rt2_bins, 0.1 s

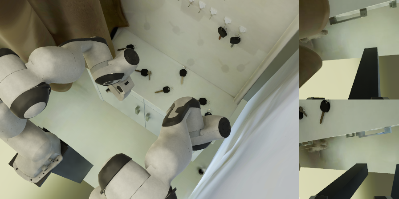R 371 -202 317, -14 52 -84, -16 -85 -50, 42. L 356 157 283, -33 33 -89, -21 -94 -27, 42. Camera 45 -295 1781, 24 16 -96, 57 -82 0

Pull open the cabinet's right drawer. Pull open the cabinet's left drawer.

0 130 131 114 142 127 121 117 129 126 114 140 124 119 119
